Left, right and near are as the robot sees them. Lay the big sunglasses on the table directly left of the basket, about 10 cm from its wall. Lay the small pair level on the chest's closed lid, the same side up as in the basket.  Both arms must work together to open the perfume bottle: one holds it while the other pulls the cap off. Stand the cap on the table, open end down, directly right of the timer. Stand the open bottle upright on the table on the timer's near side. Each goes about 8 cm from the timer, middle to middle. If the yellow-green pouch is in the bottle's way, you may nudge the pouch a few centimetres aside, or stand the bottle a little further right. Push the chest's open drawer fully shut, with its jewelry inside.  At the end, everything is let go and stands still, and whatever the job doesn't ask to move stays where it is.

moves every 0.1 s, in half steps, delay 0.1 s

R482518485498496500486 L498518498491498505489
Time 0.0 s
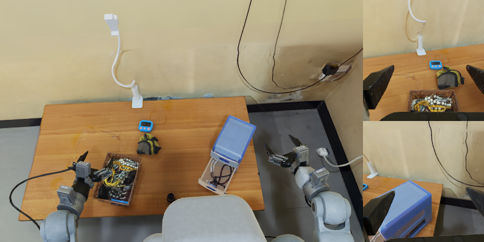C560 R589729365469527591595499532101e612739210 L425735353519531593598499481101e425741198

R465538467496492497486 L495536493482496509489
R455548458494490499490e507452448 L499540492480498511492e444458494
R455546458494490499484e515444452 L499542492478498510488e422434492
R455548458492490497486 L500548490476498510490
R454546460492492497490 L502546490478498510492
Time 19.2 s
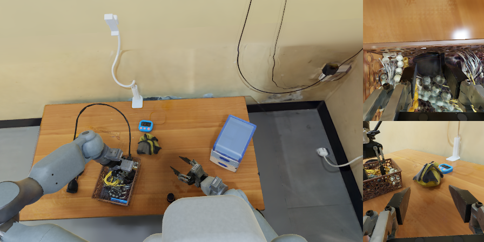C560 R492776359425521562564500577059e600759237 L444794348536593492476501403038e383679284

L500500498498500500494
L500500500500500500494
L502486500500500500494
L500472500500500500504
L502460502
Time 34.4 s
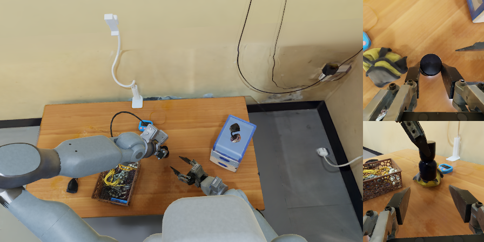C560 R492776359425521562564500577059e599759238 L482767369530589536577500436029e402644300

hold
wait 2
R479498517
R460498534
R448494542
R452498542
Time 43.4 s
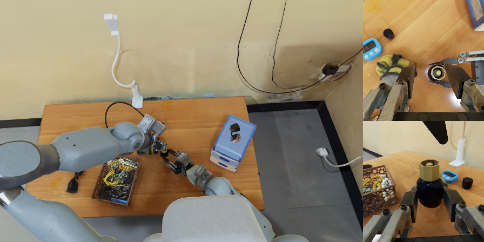C560 R479776370425521562564500577035e596762256 L481759373530588536576501436043e405637299

L507514485
L500528498
L498532498
L500524502
L500516502
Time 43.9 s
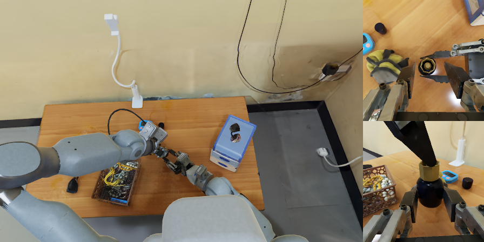C560 R479776370425521562564500577035e596762256 L482763369530588536576500435043e405638299

L500514502
L500514502
L500516502
L499514504
L499510504
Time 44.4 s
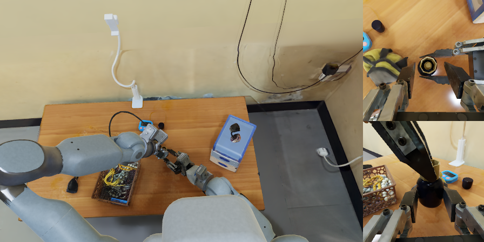C560 R479776370425521562564500577035e597762256 L482767369530588536576500435043e405640301

L499508504
L500506502500498500460
L500502502500498500460
L500500502500500500468
L502500500500500500476
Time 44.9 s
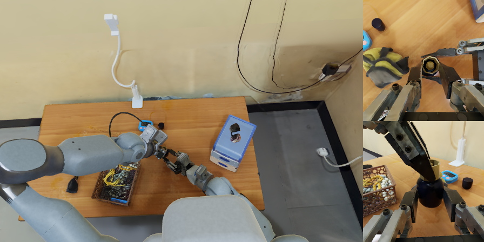C560 R479776370425521562564500577035e597762257 L482768369529588536577501436024e405641302

L502500500500500500476
L502500500500500500476
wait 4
R500500498500498500522
R502500498500498500522
R516498489502500500519 L493486507
R530500477500500500506 L485472514
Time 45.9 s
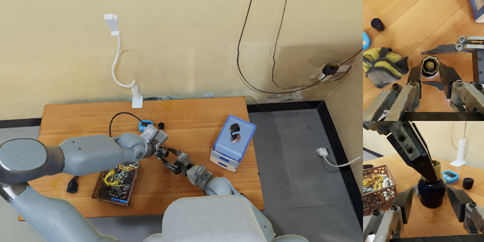C560 R479775370424521562563500577052e598762256 L482768369530589536577500436024e405641302

R535500472 L463478536502510500490
R535494474 L447494550502520500490
R531490475 L434504553502518502490
R531492473 L435506556502518502490
R531490473 L437506556500518500490
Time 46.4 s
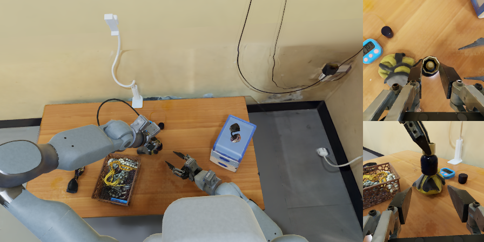C560 R487774364424521562563500577055e605758250 L474766377535588531566500425024e404641300

R533490473 L435506560502518502490
R533490473 L435506560502520502490
R531490471 L435506558502520502490
R531490471 L432506561502520502490
R533488471 L435506560502522502490
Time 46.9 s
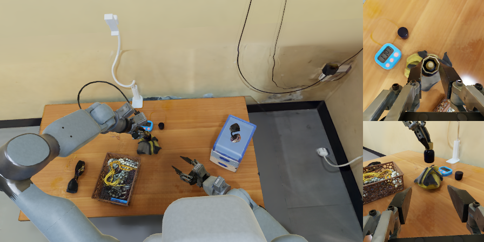C560 R495771357424521562563500577055e612753243 L461767389541588523549499413024e406645305

R535488472 L432510561502522502490e512544535
R531490473 L438510554502518502490e511546532
R517496485 L460528542504508501490
R505500495 L477548526
L488568508
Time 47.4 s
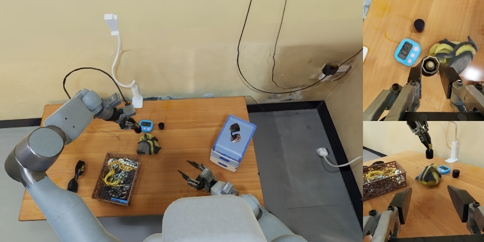C560 R501769352424521562563500577055e618748238 L449772399544588517534501406024e409655313

L493570505
L497560504
L498552502
L502532500
L509516497
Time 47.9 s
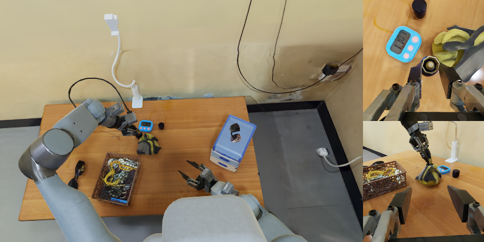C560 R501769352424521562563500577055e618748238 L449787399544588517534501406024e411664317

L515504495
L520502487
L521498485
L520498487
L510502492
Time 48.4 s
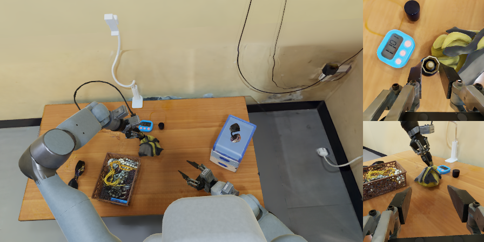C560 R501769352424521562563500577055e618748238 L453789397544588517534501406024e411664317

L503506496
L498502502500500500514
L498500502500500500514
L495466503500500500513
L494438501
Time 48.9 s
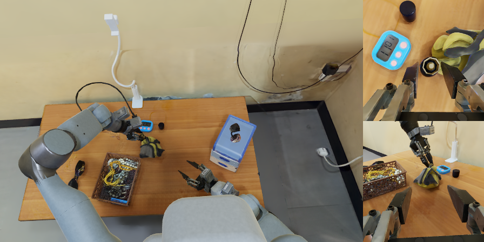C560 R501769352424521562563500577055e618748238 L454789396544588516534500406035e411663316

L493450505e483476479
L481458495500498502511e476480475
L474448487500498500510
L470434495502500500507
L481462495
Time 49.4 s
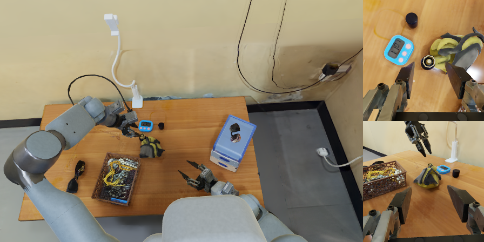C560 R501769352424521562563500577055e618748238 L451775395544588516534500406046e407656311

L481474493500498500513
L477474490500498500513
L475470494500498502509
L483476495
L485480495
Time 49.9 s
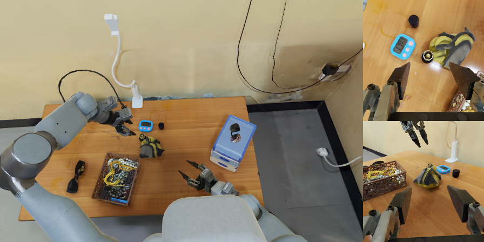C560 R501769352424521562563500577055e618748238 L447767394544588517534500406059e404651307

L485486495
L487488496
L487488496
L487488496
L487488496
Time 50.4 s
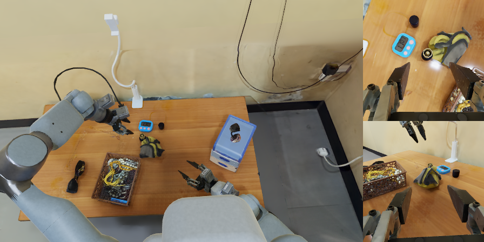C560 R501769352424521562563500577055e618748238 L445763393544588516534500406059e403649305

L489494496
L492498499
L494502497
L494500499
L494500499
L496500499
